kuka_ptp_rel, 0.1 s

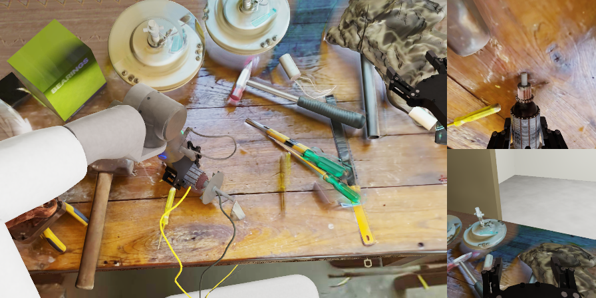R joints -14 28 29 -125 27 41 24, 471 -337 224, 94 25 -24, 26 -97 0, 70. L joints -110 16 135 -87 140 -4 50, 399 70 34, -7 -15 -99, 75 -66 4, 39. Camera 100 49 1030, 32 -5 -95, -16 -99 0

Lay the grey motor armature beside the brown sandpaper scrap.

L: PTP_REL {A1 0.18, A2 -0.27, A3 0.22, A4 0.45, A5 -0.11, A6 0.27, A7 -0.20}
L: GRIP(0.0)
